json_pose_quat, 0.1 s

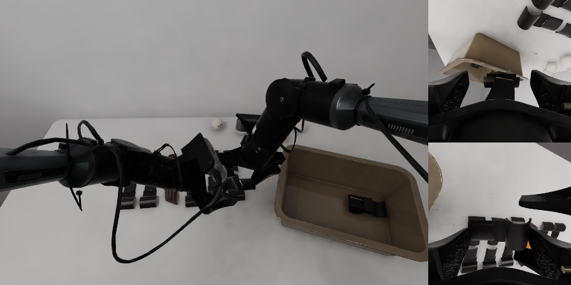R 302 -15 140, -7 32 -94, -26 91 33, 79. L 286 17 145, 17 -77 -62, 94 32 -14, 79. Camera 17 31 586, 66 1 -75, 0 -100 -2
{"right": {"position": [0.302, -0.015, 0.140], "rotation": [0.012, 0.137, -0.976, -0.168], "gripper": 0.079}, "left": {"position": [0.286, 0.017, 0.145], "rotation": [0.317, 0.497, 0.749, -0.302], "gripper": 0.079}}

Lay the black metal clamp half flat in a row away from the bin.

{"right": {"position": [0.302, -0.016, 0.141], "rotation": [0.009, 0.139, -0.976, -0.169], "gripper": 0.068}, "left": {"gripper": 0.040}}
